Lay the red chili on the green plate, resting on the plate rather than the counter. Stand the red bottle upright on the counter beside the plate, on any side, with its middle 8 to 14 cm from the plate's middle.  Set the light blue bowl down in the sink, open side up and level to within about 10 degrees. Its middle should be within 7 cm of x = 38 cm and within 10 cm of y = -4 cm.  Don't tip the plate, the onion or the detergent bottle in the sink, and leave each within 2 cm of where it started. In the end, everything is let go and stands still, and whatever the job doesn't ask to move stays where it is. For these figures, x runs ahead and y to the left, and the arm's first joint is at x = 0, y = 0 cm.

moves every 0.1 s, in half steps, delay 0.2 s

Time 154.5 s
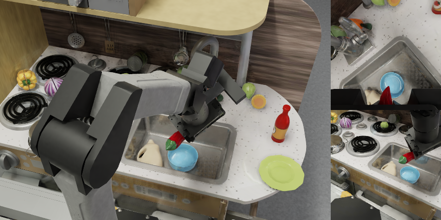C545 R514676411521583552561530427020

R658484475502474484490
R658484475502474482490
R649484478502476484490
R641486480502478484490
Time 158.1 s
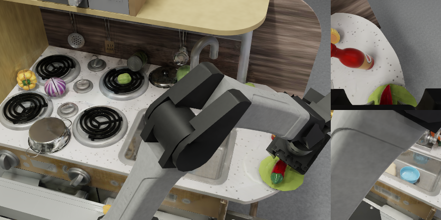C545 R566687398520582554578520441040

R508394483504500491500
R510366474508500485515
R514350468511498480515
R512364468511496478516
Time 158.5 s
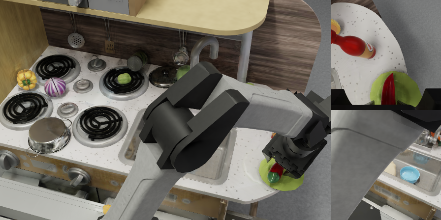C545 R561684394514585550575524438044

R509386471509496482506
R505416481506494485508
R505434489506494485500
R509446498506494485500
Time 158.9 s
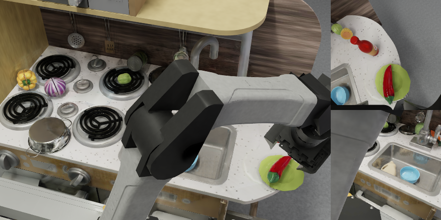C545 R561668388517584552575524438063

R508452500506496485500
R510454502506496485500
R510456502506498485500
R510456502505498487500
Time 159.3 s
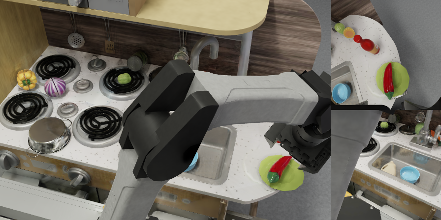C545 R561666386516583553576524439064

R510458502505498487500
R509464504505498489500
R507476504502498492500
R504490501
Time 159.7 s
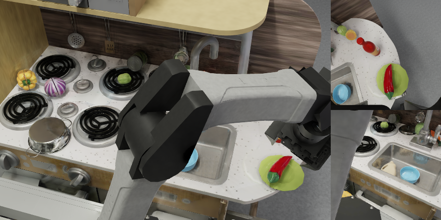C545 R561663386519582554577522440064

hold
hold
hold
hold
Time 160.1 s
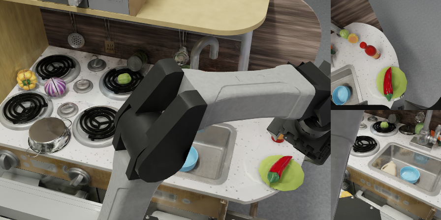C545 R562660387521581555578520441064

hold
hold
hold
hold
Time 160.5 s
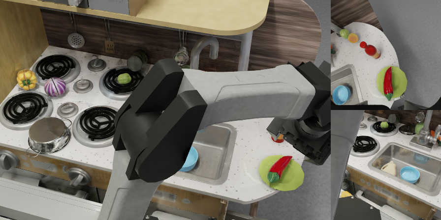C545 R562660387521581555578521441064

hold
hold
hold
hold
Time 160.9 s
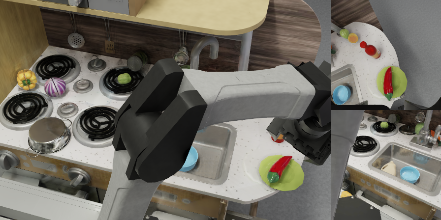C545 R562660387521581555578521441064

hold
hold
hold
hold
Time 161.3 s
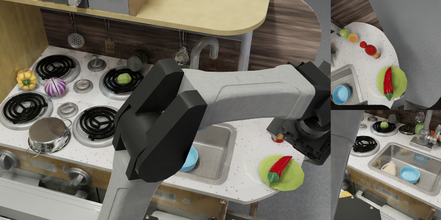C545 R562660387520581555578521441064

done
